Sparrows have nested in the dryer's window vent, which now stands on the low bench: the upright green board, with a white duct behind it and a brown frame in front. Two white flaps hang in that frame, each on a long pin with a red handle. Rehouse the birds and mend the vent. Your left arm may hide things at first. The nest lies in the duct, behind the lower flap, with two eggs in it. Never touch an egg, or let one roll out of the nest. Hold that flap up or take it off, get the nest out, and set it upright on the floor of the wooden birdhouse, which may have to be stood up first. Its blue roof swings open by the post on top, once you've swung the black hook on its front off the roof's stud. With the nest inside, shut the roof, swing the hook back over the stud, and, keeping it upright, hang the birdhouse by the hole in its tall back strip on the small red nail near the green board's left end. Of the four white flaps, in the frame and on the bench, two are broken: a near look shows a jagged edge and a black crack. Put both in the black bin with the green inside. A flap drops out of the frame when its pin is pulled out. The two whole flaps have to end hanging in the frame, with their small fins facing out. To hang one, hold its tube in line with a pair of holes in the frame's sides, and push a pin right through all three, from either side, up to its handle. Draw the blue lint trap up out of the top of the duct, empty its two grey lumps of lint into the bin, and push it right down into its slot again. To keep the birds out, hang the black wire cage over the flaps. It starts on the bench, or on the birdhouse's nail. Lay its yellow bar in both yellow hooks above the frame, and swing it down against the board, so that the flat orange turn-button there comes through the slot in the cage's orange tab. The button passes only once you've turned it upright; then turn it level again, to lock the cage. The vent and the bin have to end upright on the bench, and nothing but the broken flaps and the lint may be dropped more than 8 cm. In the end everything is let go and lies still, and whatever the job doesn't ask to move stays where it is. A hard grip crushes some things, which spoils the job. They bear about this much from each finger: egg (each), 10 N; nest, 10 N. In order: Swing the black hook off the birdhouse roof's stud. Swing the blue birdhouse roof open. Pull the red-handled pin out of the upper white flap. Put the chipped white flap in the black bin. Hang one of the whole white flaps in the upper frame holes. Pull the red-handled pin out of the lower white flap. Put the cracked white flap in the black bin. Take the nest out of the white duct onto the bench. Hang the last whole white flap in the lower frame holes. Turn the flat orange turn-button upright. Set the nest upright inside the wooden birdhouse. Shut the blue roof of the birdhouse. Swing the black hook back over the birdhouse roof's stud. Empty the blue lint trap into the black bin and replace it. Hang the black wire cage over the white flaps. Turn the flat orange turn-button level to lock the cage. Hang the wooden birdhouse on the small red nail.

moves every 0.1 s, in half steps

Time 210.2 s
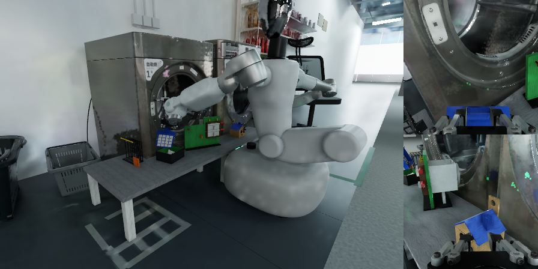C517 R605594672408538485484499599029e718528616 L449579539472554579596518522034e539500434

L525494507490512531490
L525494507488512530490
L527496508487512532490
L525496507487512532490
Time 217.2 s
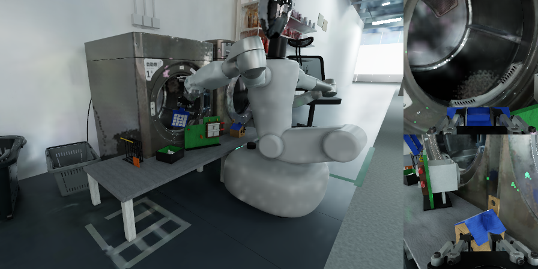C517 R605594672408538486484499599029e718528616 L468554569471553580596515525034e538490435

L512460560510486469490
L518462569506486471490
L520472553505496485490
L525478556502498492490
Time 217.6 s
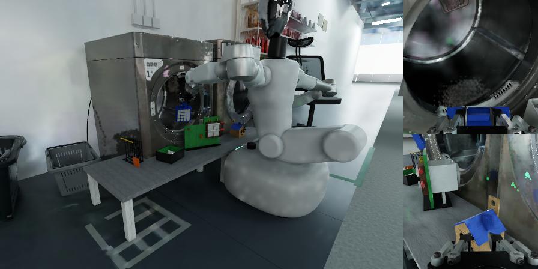C517 R605594672408538486484499599029e718528616 L470549578472556578593498535034e529495437

L528486561494490489490e430512530
L539482567496496491490e428510534
L548502565491498492490
L548508565487494493490
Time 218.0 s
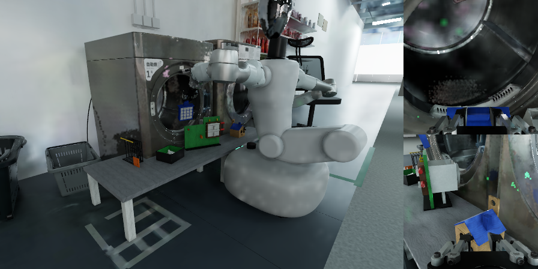C517 R605594672408538486484499599029e718528616 L473547588468562571589495545034e515499445

L551498568491500496490
L554494573493502496490
L550496576488496498490
L550494572492500498490
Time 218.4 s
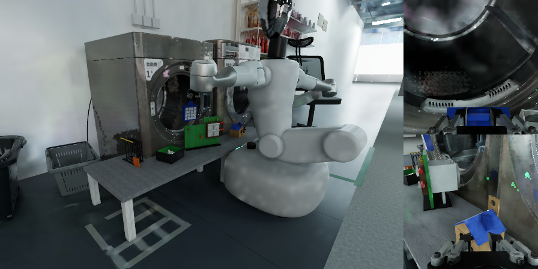C517 R605594672408538486484499599029e718528616 L480548598465570562586498551034e496507461

L559490580495506497490
L552494574493502496490
L549490569496504497490
L552494566496506497490
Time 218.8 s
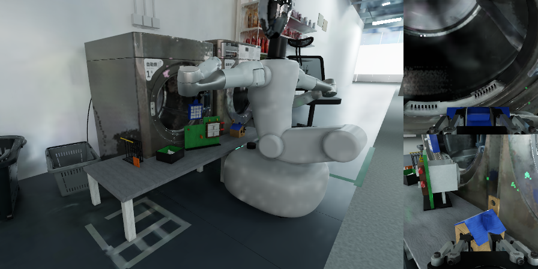C517 R605594672408538486484499599029e718528616 L487548608465574558586500552034e483512480

L548498565495504497490
L555498571495508497490e463478609
L557498569495510497490e471466600
L548488565498510500490
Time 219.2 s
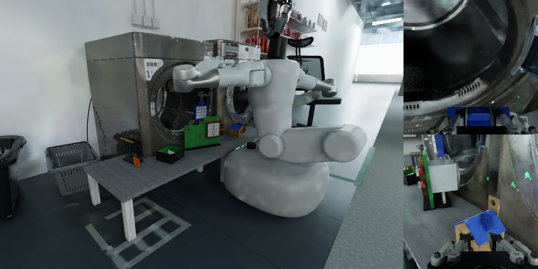C517 R605594672408538486484499599029e718528616 L496551618469578554587500550034e476510499

L544488562500508500490
L535498540498506498490e491466553
L532502533498506498490e494458540
L518490530500504500490
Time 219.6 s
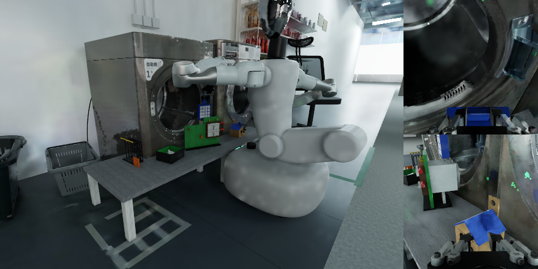C517 R605594672408538486484499599029e718528616 L502551627472579554589500546034e474505511

L520490531
L521498525498504500490e500462529
L518502520e499452522
L507488516
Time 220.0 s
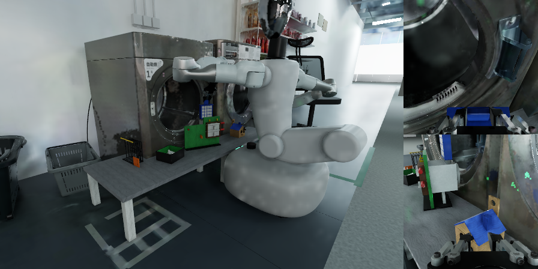C517 R605594672408538486484499599029e718528616 L506551631473580553590500545034e474499516

L503492513
L506508509e504468503
L509514508500502498490e504462503
L502502509
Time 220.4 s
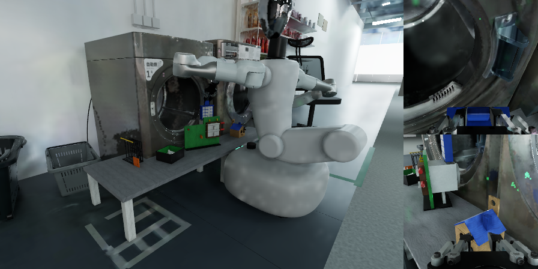C517 R605594672408538486484499599029e718528616 L507553632474580554590500544034e474494516

L500496508
L503500505
L503500505e502484502
Le502484502
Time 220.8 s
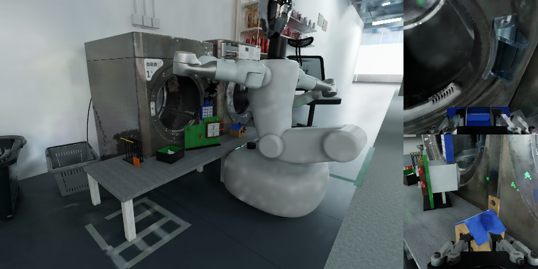C517 R605594672408538486484499599029e718528616 L507553632474580554590500544034e474493517

L500496502
L502496502
hold
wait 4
L500506500
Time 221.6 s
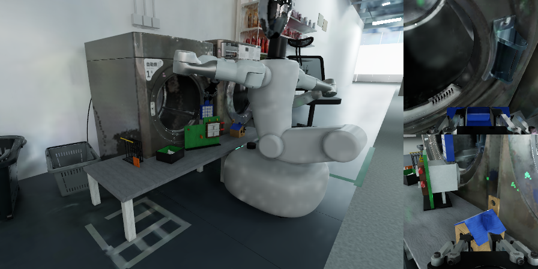C517 R605594672408538486484499599029e718528616 L507553633474580554590500544034e475492517

L500512500
L500512498
L503514496e502484498
L500516498e502482498
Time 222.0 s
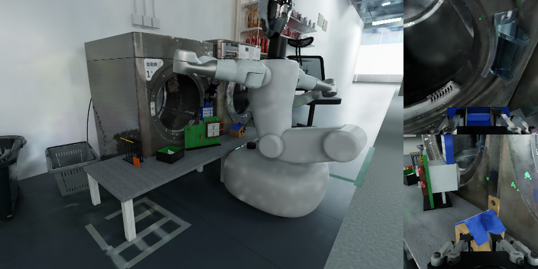C517 R605594672408538486484499599029e718528616 L507556632474580554590499544034e475491517

L496504501
L500506500
L500512500
L500512500
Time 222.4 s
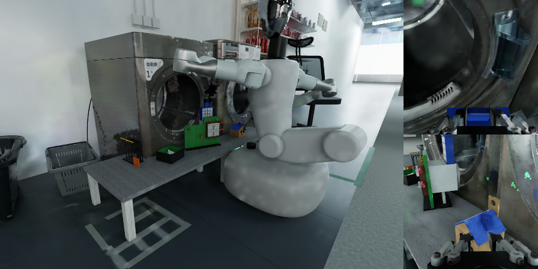C517 R605594672408538486484499599029e718528616 L507556633474579555590500544034e475490517

L500516498e502492502
L502516498e502490502
L500508498
hold
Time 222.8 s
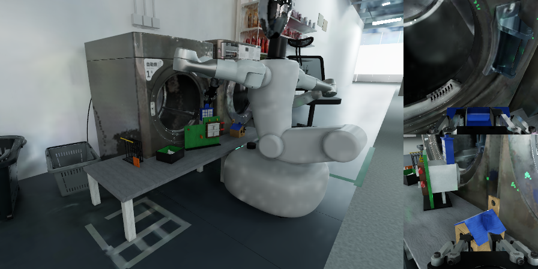C517 R605594672408538486484499599029e718528616 L507559633474580554590500544034e475489517

hold
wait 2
L500522500
L500544500
L500558498
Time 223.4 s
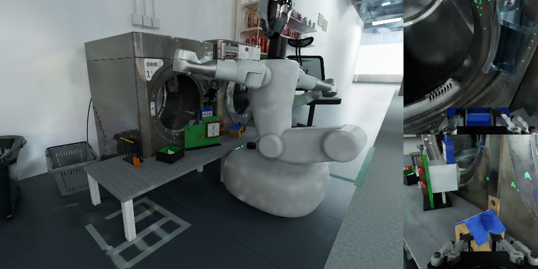C517 R605594672408538486484499599029e718528616 L507563633473579555590500543034e475491517

L502560498
L503558496
L503552496
L500542498
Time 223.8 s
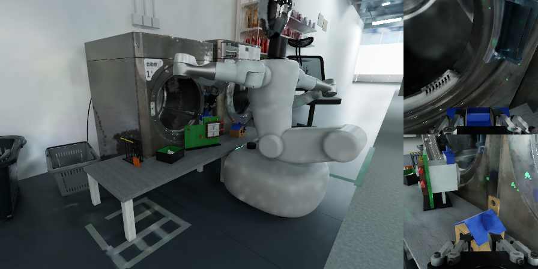C517 R605594672408538486484499599029e718528616 L507573633473579555590500544034e474496519

L500534498
L500528498
L500524498
L500520498
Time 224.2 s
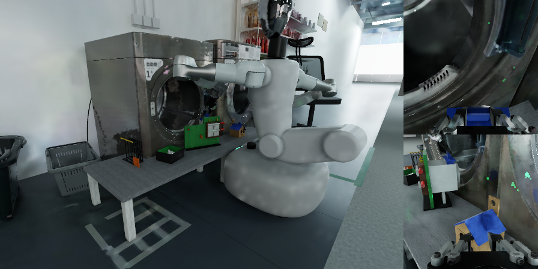C517 R605594672408538486484499599029e718528616 L507577633474579555590500544034e474498520

L500518498
L500518498e500520502
L500520498e500522502
L500516498
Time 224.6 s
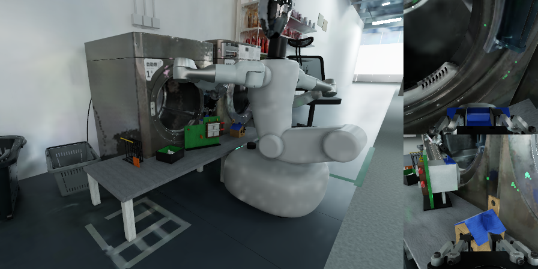C517 R605594672408538486484499599029e718528616 L507580633474579555590500543034e474500520

L500510498498500500521
L500510498498500500521
L500508498498500500519
L500506498500500500508
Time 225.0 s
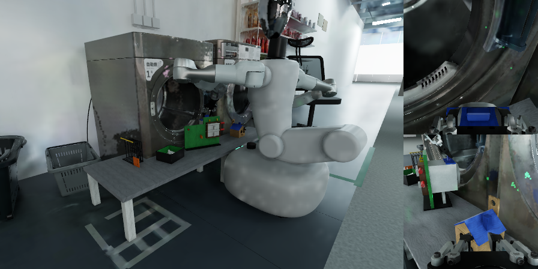C517 R605594672408538486484499599029e718528616 L507580633474580555590500543053e474501520

L498504498
L500504498
hold
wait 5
L504484489
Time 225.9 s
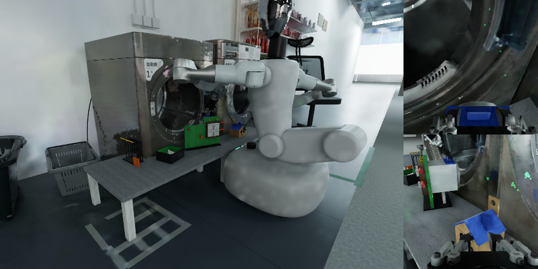C517 R605594672408538486484499599029e718528616 L507581632474580554590500543054e474501520

L509470477
L509456477
L506454479
L488462469500496500488
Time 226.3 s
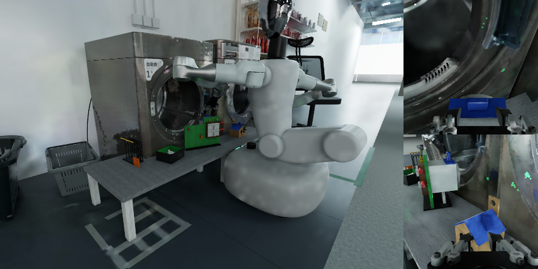C517 R605594672408538486484499599029e718528616 L510575627474581553590500543053e474498515

L470470457498492498488
L449480451498488498491
L439488451498486500500
L444496456498486498500
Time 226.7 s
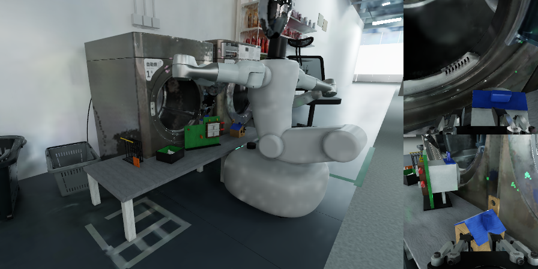C517 R605594672408538486484499599029e718528616 L501573618472582550587499549043e476497503

L446498454498486498500
L443500449496486497500
L446500454496488497500
L444498454496486497500
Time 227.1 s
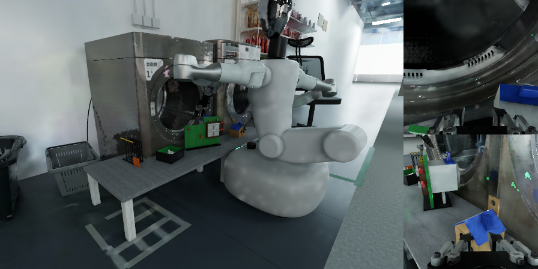C517 R605594672408538486484499599029e718528616 L492573608470584545583499556043e478498491

L444500447497484495500
L445500450498484498500e522514441
L450504445496482497500
L456512438495482495500
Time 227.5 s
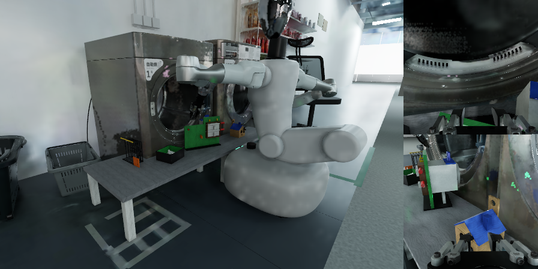C517 R605594672408538486484499599029e718528616 L483574598468586540577499564043e482500481

L457512434495482495500
L472508457496488497500
L478508457498486498500
L479514443497482495500
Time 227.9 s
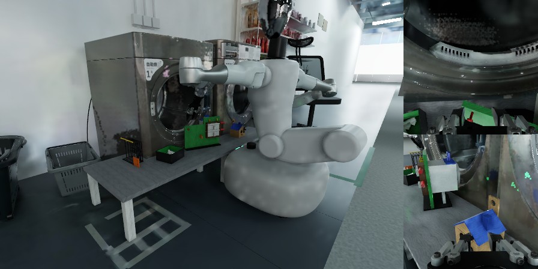C517 R605594672408538486484499599029e718528616 L478577588467588534570499572043e486502473

L478518428495478495500
L485512456496486497500
L491514455497488495500
L492520439495482495500
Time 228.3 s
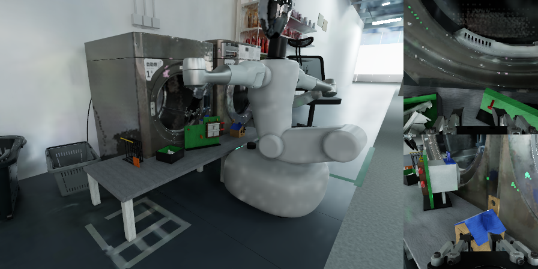C517 R605594672408538486484499599029e718528616 L475580577465590528561499579043e491503466

L490522430495480495500
L495514454497488495500
L496512462497488495500
L495512464496488497500
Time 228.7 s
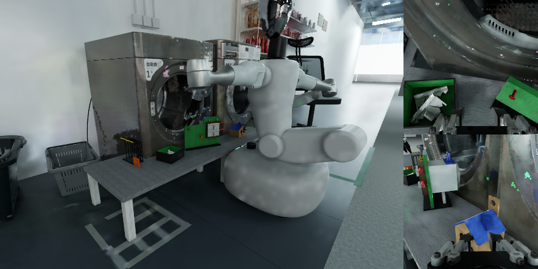C517 R605594672408538486484499599029e718528616 L473583568466591522553500585043e495504461

L495512466498490498500
L498510471498492498500
L497508475498494498500
L498506481498494498500
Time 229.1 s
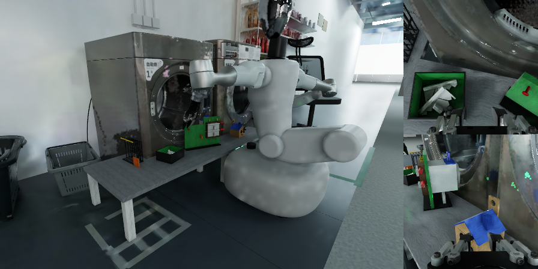C517 R605594672408538486484499599029e718528616 L473584563466592519549500587043e498505458

L499506484
L499506484498496500500
L499506484498496500500
L499504485498496498500
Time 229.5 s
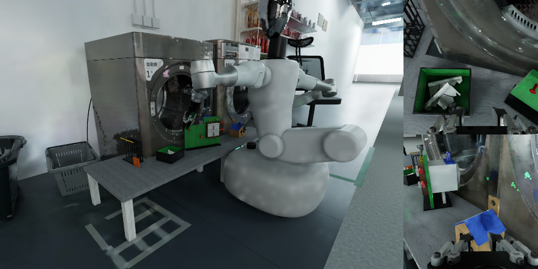C517 R605594672408538486484499599029e718528616 L473585560466592517547501588043e499505456

L498502489
L497500495
hold
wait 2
L483500503506490511500
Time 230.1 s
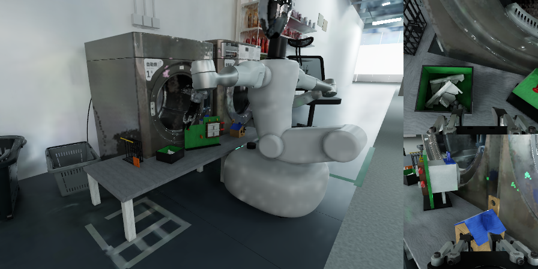C517 R605594672408538486484499599029e718528616 L471585559464592517544500590043e500505456

L471500504510480522500
L470512496508480522500
L465518491508482522500
L457528481506484522500
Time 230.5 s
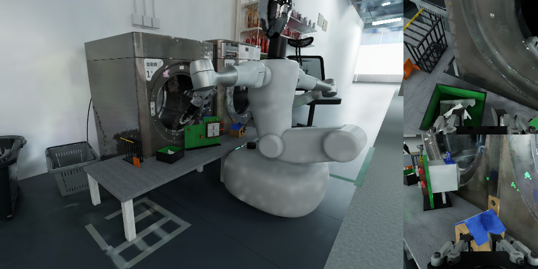C517 R605594672408538486484499599029e718528616 L463585559447583517530500595043e499505457

L454534474504484519500
L466530477501488513500
L464530476500490512500
L450530473503488515500
